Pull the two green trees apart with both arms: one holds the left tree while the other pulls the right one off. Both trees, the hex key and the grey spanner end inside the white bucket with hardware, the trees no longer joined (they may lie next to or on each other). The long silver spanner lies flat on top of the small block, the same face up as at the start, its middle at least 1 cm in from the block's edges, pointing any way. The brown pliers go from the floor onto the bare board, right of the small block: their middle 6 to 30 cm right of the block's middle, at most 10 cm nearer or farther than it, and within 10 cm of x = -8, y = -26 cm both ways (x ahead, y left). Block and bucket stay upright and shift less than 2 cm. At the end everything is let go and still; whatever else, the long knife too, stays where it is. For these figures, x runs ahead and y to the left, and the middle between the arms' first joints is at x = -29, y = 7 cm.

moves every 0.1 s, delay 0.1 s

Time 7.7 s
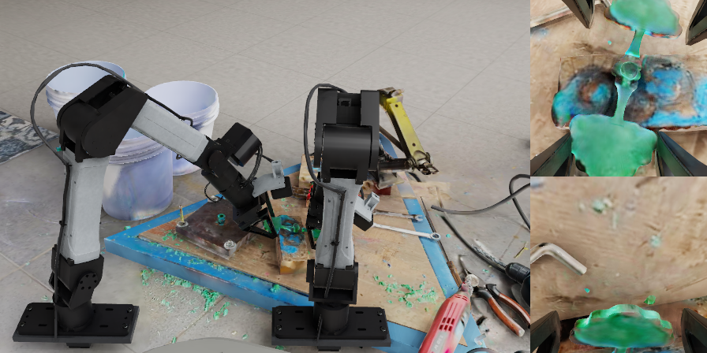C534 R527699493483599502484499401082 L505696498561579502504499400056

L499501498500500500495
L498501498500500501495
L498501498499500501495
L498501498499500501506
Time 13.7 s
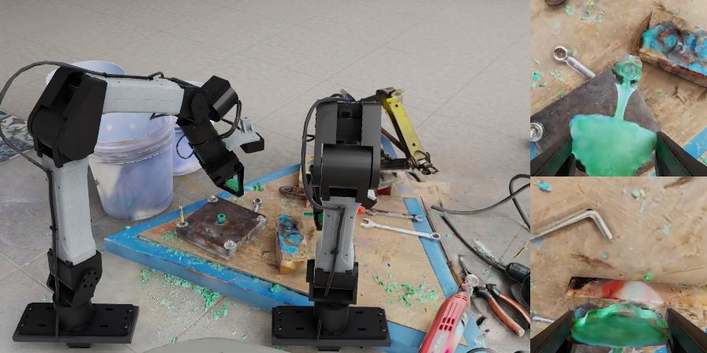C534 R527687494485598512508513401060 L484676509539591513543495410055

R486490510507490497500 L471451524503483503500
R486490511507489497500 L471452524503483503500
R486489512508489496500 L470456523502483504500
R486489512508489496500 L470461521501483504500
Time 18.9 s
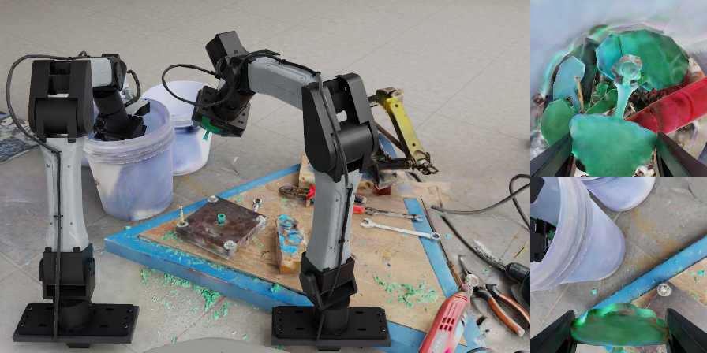C534 R471652526461576552590543506060 L420684555509595529593503464055

R502501499
R502501499
R502501499
R502501499
R502501499
R502501499
R502501499
R502501499
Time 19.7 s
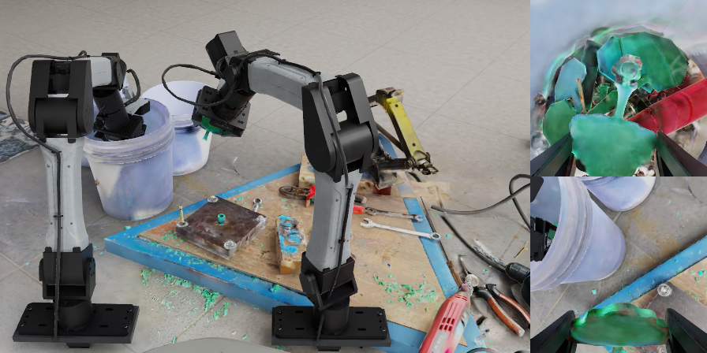C534 R471652526461576552590543506060 L420684555509595530593503464055

R502501499
R502501499
R502501499
R501501499
R497499500500498499500 L500500500500500500519
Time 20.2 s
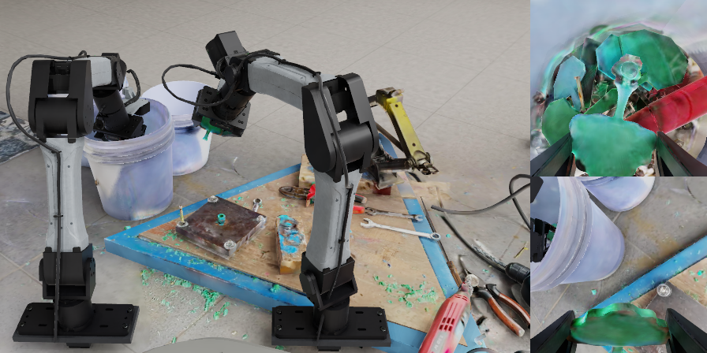C534 R471652526461576552590542506060 L420684555509595529593503464055

R493497503502495499500 L500500500500500500519
R489494505503493498500 L500491497500500499512
R485492507505491498500 L500481494
R484493507505491498500 L500467490499500498500
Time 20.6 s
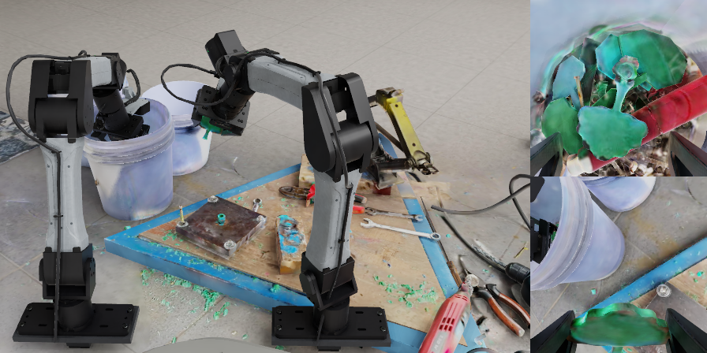C534 R470651526461575552591542508060 L420683555509595529593502464073

R485496506504491498500 L500456487
R486496507504492499500 L500455485499500498500
R486495508504492499500 L499452481
R484495507504491499500 L498451478498500498500
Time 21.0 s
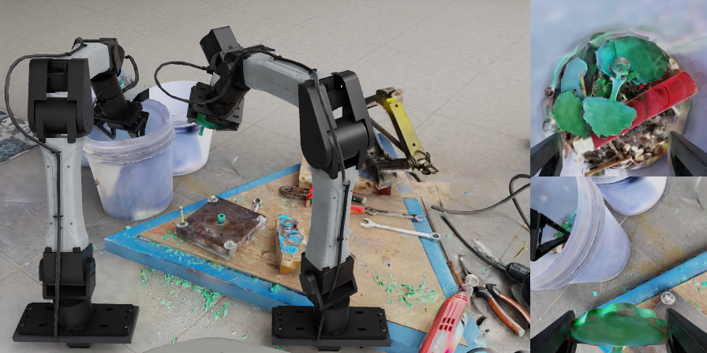C534 R468650528460575553591539514060 L420673554511595528593500463073

R484494507504491499500 L498454479498500498500
R483495506504491499500 L496453477498500498500
R483495506504491499500 L495453473497500497500
R484496506504492499500 L495457473497500498500
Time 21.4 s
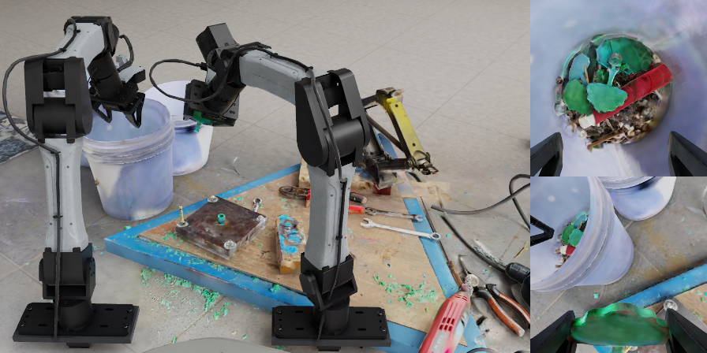C534 R466648529458574553591537519060 L420662552512595528593499463073

R483496507504491499500 L490460469499500498500
R482496507504490499500 L486466464499501498500
R471493512507486498500 L480471459501502497500
R462492516509483496500 L475472459505502497500
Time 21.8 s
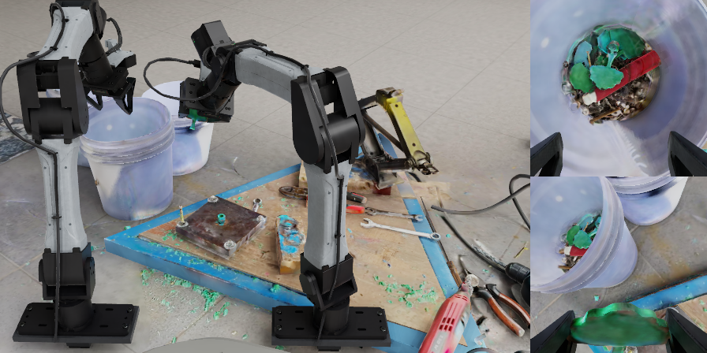C534 R463647531457573553590535525060 L418651546514595527593496464073

R454493519511481494500 L474478458507503498500
R453496519511481492500 L475485460507504498500
R454500518510482491500 L476488464508505498500
R456503518510483490500 L476490469509506498500
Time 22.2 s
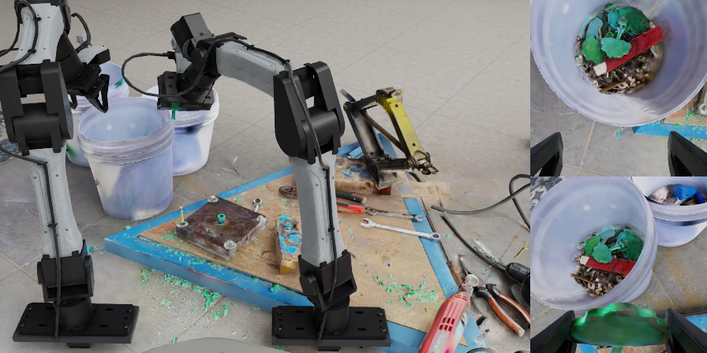C534 R449644537452570553586526543060 L407643532517593531593495464073

R458505519510484489500 L475489470510506499500
R460508519510485488500 L476488470511507499500
R461512519509486488500 L477488469511507499500
R462517518508486488500 L478489469511507498500
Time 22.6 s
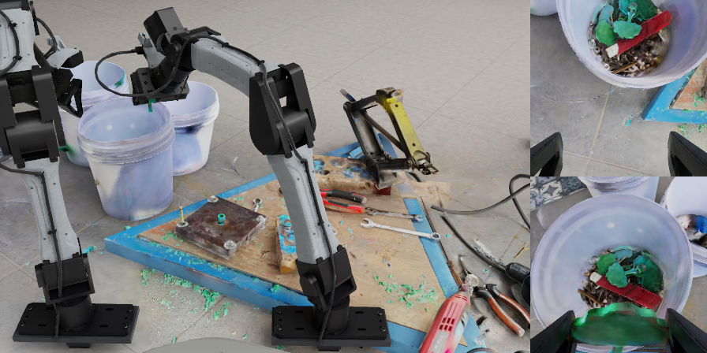C534 R435643544450569553580514558060 L397640523519591538593496463073

R465526518506488489500 L480490468510508498500
R469534517505489489500 L481491466509508498500
R476543514503492490500 L486492468508508498500
R480548513502494492500 L490493471507508497500
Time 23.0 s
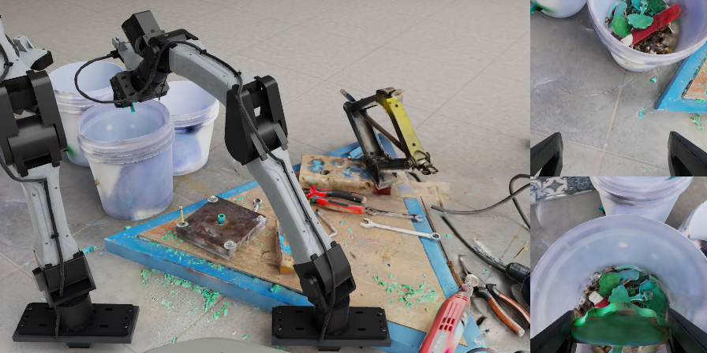C534 R424648551450569552575504566060 L386637514520586546592499461073

R483549512501495494500 L500496481505508497500
R482547514502496496500 L507498488503507497500
R481549516502497497500 L511498495503505498500
R481552515501497497500 L510498496502503498500
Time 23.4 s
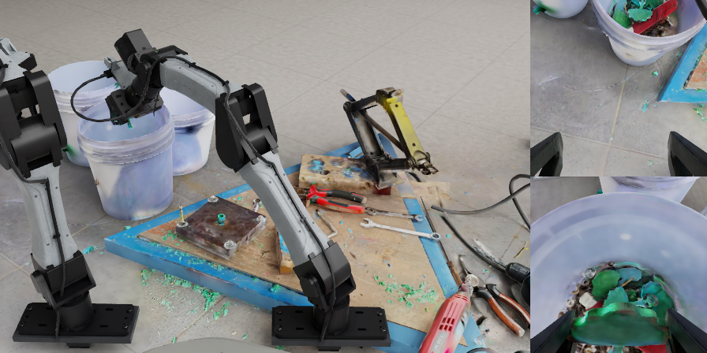C534 R421660554453572551573499569060 L382636509523584548590499457073

R484542511501497498500 L508499497502502498500
R485536510501498499500 L508499496
R486526510503498500500 L507499496
R486524510503498500500 L505499497
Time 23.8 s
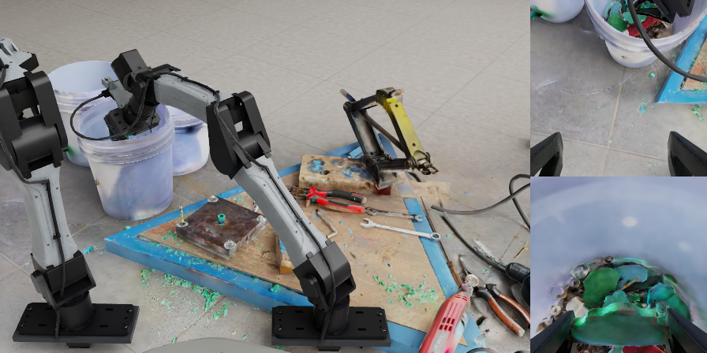C534 R418672556455574549572498569060 L383636509525583549590499455073

R486525509502498500500 L502500499
R489519507502498500500
R490515506502498501500
R490512506503498501500
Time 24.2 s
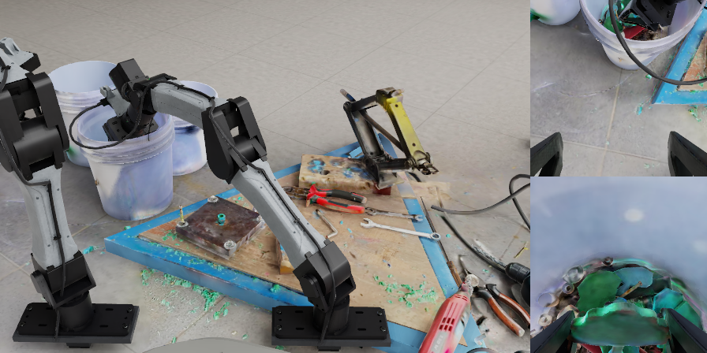C534 R416678558455575549572497569060 L385635508526583549589499455073

R490513506503497501500
R490518506502497500500
R490520505
R490521505
